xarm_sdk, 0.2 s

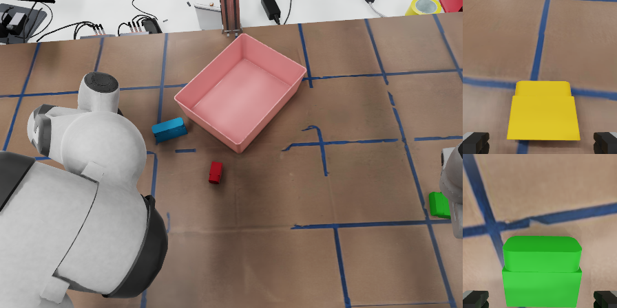R 358 -532 50, -8 -35 -93, 98 -18 -1, 77. L 573 424 50, -6 49 -87, 99 13 0, 78. Camera 170 -18 804, 42 4 -91, -2 -100 -6
right.set_servo_cartesian([358.2, -531.6, 49.8, -179.2, 21.0, 80.2])
right.set_gripper_position(840)
left.set_servo_cartesian([572.9, 424.0, 49.8, 179.9, -29.8, 97.4])
left.set_gripper_position(850)

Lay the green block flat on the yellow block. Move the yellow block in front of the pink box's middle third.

right.set_servo_cartesian([363.7, -530.8, 31.8, -179.8, 20.1, 79.7])
right.set_gripper_position(847)
left.set_servo_cartesian([578.6, 430.4, 30.8, 180.1, -30.0, 97.2])
